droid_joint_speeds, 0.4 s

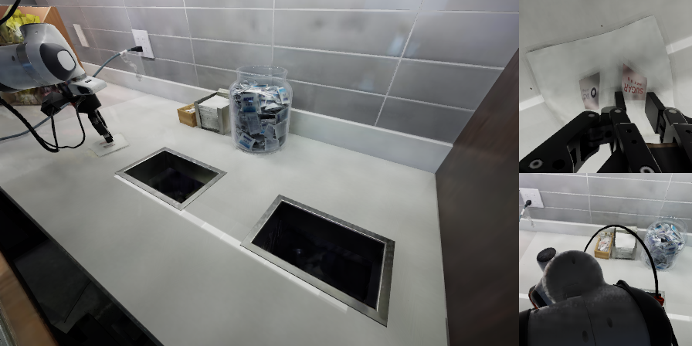R joints 5 20 24 -127 -27 149 71, 496 274 20, 11 -4 -99, 36 93 0, 27. Camera 227 -578 403, 66 43 -61, 56 -83 2

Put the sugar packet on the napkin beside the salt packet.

[0.01, 0.00, 0.00, 0.00, 0.00, 0.00, 0.00, 0.60]
